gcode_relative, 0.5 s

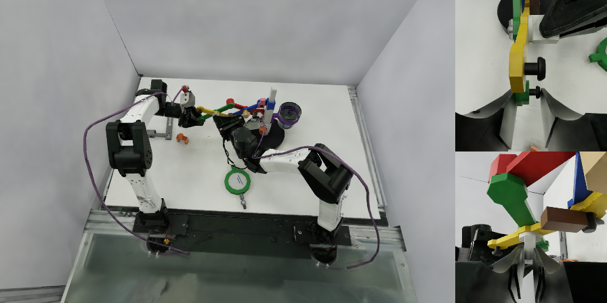R 374 110 192, 91 41 -8, 5 -29 -95, 12. L 389 183 162, 14 -93 -34, -99 -14 -2, 27. Camera -159 42 930, 47 3 -88, 6 -100 0

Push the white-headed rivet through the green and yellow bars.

T1 G91 G1 X0.8 Y0.5 Z-4.7 A14.3 B1.8 C0.1 S0.0
T2 G91 G1 X0.0 Y0.0 Z0.0 A0.0 B0.0 C0.0 S0.0
